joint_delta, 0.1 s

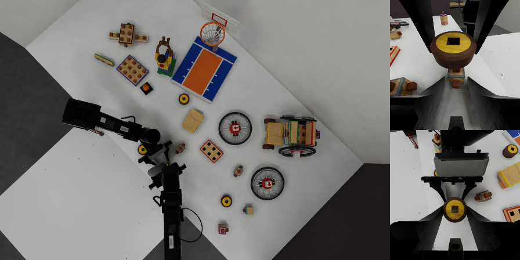R joints 48 50 38 -49 -11 -25, 123 -118 81, 13 49 -86, 97 -24 1, 51. L joints -59 106 39 28 36 27, 124 -96 11, -19 -84 -50, -98 22 0, 47. Camera 244 -179 1233, 8 7 -99, 71 -70 0

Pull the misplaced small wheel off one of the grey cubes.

R490495502494502504458 L508485491490507507501
